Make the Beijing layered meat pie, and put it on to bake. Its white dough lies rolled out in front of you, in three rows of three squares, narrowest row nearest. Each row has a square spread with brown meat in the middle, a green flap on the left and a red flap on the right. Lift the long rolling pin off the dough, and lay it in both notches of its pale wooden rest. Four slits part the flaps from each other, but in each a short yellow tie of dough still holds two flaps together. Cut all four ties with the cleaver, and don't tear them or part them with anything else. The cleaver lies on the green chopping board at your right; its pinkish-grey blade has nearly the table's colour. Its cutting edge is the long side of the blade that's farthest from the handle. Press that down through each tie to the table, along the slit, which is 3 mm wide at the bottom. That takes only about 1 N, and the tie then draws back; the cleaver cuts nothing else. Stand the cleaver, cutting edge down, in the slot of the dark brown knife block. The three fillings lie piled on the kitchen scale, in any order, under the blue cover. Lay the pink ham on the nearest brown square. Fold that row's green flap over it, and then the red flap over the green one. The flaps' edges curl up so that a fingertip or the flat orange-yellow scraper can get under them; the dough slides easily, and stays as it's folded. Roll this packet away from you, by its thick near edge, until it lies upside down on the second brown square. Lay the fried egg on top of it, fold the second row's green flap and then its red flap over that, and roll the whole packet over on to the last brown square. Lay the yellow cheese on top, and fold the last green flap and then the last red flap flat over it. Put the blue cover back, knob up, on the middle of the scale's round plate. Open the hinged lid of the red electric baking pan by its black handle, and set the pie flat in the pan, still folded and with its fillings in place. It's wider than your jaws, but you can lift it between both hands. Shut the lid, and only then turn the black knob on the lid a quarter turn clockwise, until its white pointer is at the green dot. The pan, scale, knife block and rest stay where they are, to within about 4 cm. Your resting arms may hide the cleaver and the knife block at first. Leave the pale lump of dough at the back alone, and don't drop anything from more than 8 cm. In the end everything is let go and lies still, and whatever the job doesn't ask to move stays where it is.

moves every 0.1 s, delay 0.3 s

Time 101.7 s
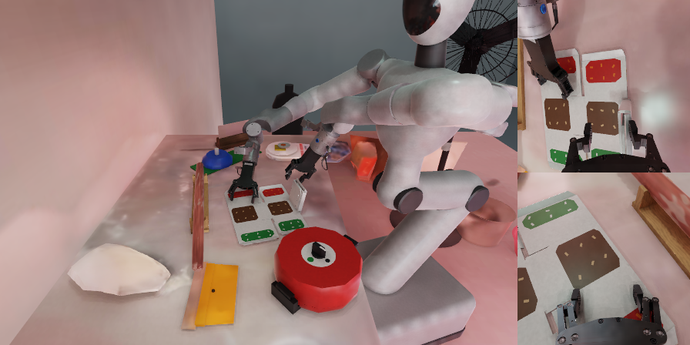C530 R484662474482561423402499522070e556600573 L527640475457588520589538524049e584548396

R506514506503500498500 L497497498
R506514506503500498500 L501496500
R506514506503500498500 L503494500
R506514506503500498500 L503494500
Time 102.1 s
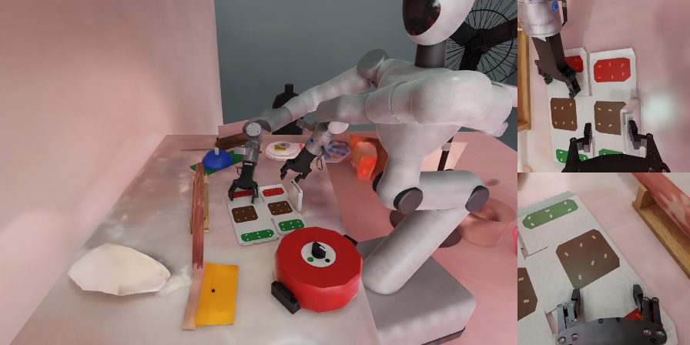C530 R484662474482561423402499522070e556600573 L524639474457588520589538524049e584547396

R506514506503500498500 L502494500
R506514506503500498500 L501497499
R506514506503500498500 L499498498
R506514506503500498500 L499499498
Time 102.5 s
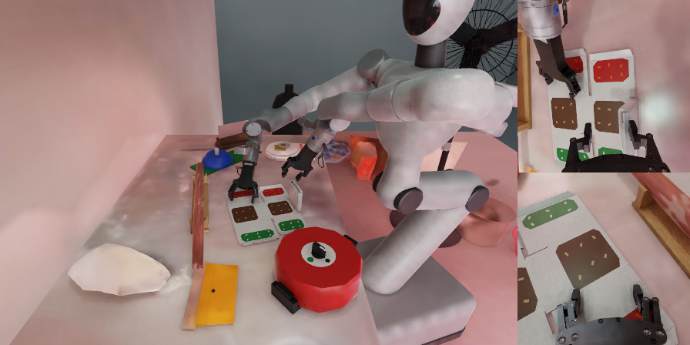C530 R484662474482561423402499522070e556600573 L525637474457588520589538524049e584546396

R506514506503500498500 L500500499
R506514506503500498500
R506514506503500498500
R506514506503500498500
R506514506503500498500
R506514506503500498500 L509503501
R506514506503500498500 L519507504
R506514506503500498500 L514513504
R506514506503500498500 L503516501
